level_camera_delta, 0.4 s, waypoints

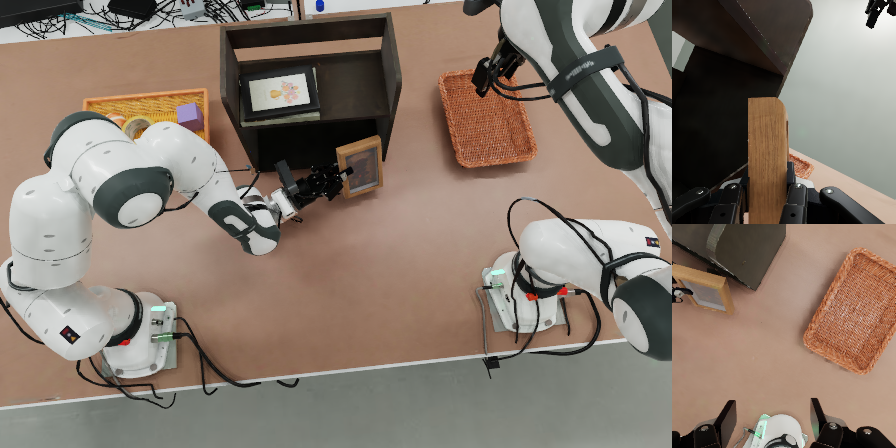R 294 637 485, 0 100 0, 81 0 59, 66. L 18 977 473, 87 -17 45, 36 -40 -84, 29. Camera 1113, -1 95 31, 100 1 0

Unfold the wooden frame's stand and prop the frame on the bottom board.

R501501503500499500499 L500504505500498500471
